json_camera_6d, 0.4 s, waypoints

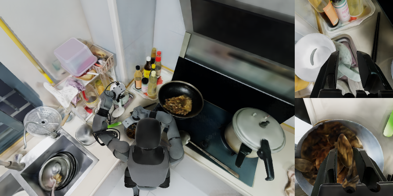R -108 204 999, -32 72 61, -63 -64 43, 24. L -169 -26 996, 44 -8 89, 58 78 -22, 27. Camera 999, 3 -56 -83
{"right": {"position": [-0.108, 0.204, 0.999], "rotation": [-0.708, 0.250, -0.660, -0.631, -0.644, 0.433], "gripper": 0.024}, "left": {"position": [-0.169, -0.026, 0.996], "rotation": [0.679, -0.619, -0.395, 0.584, 0.781, -0.220], "gripper": 0.027}}

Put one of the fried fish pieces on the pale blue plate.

{"right": {"position": [-0.110, 0.201, 0.997], "rotation": [-0.703, 0.248, -0.667, -0.635, -0.642, 0.430], "gripper": 0.020}, "left": {"position": [-0.169, -0.026, 0.995], "rotation": [0.679, -0.618, -0.396, 0.584, 0.782, -0.219], "gripper": 0.028}}
